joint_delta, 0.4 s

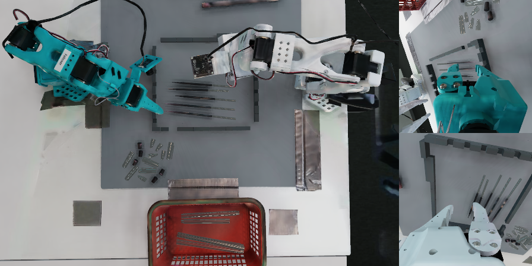R joints 9 -28 29 74 111, 11 -51 89, 4 26 -96, -98 -20 -9, 24. L joints 32 -91 83 58 7, -67 84 61, -28 -57 -77, 23 74 -63, 25. Camera -117 -19 865, 1 2 -100, 5 -100 -2

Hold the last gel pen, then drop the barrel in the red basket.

R655605473485618505 L500500500500500501
